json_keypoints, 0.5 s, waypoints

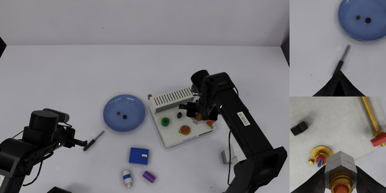R 310 -203 133, 1 1 -100, -14 -99 -1, 34. L 209 248 220, 56 -14 -82, -25 -97 0, 2. Camera -45 -5 877, 52 2 -85, 2 -100 -1
{"right": {"points": [309.0, -204.7, 253.3, 313.9, -176.5, 133.7, 306.6, -230.0, 133.0]}, "left": {"points": [141.8, 265.7, 318.4, 206.2, 238.0, 220.4, 211.7, 259.0, 220.5]}}

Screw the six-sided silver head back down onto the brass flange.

{"right": {"points": [301.3, -184.2, 268.9, 284.3, -172.0, 148.9, 319.4, -195.7, 149.0]}, "left": {"points": [141.7, 265.7, 318.2, 206.3, 238.1, 220.3, 211.7, 258.9, 220.4]}}
